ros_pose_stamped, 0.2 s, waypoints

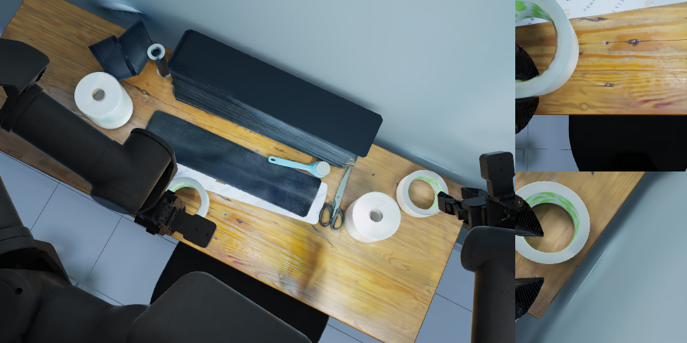R 486 -311 89, 31 23 -92, 59 -80 0, 42. L 171 212 76, 0 -8 -100, -100 0 0, 17. Camera 161 6 1133, 17 9 -98, 44 -90 0
right_pose: {position: {x: 0.4857, y: -0.3113, z: 0.0885}, orientation: {x: -0.931, y: -0.306, z: -0.187, w: 0.062}}
right_gripper: {position: 0.0421}
left_pose: {position: {x: 0.1711, y: 0.2123, z: 0.0763}, orientation: {x: 0.708, y: -0.705, z: 0.028, w: 0.028}}
left_gripper: {position: 0.0174}

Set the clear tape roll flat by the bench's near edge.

right_pose: {position: {x: 0.4896, y: -0.3094, z: 0.0855}, orientation: {x: -0.931, y: -0.308, z: -0.186, w: 0.062}}
right_gripper: {position: 0.0420}
left_pose: {position: {x: 0.1718, y: 0.1757, z: 0.0711}, orientation: {x: 0.686, y: -0.726, z: 0.031, w: 0.031}}
left_gripper: {position: 0.0000}
